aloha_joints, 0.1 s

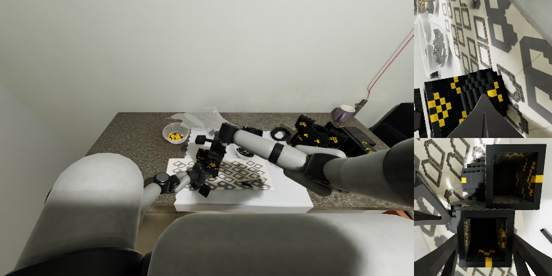R joints -31 13 -54 -91 -20 64 -55, 502 33 102, 6 24 -97, 97 -25 0, 54. L joints 5 39 -25 -97 -72 -33 -9, 444 56 40, 42 -73 -53, -38 39 -84, 0. Torso joints 700. Base. Camera 66 61 676, 70 1 -71, 0 -100 -1
[0.094, 0.684, -0.440, -1.696, -1.249, -0.581, -0.156, 0.00, -0.532, 0.223, -0.943, -1.584, -0.342, 1.117, -0.960, 0.60, 0.700, 0.000, 0.000, 0.000]

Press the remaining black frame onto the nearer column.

[0.094, 0.688, -0.438, -1.694, -1.243, -0.583, -0.160, 0.00, -0.529, 0.225, -0.943, -1.584, -0.342, 1.117, -0.957, 0.15, 0.700, 0.000, 0.000, 0.000]
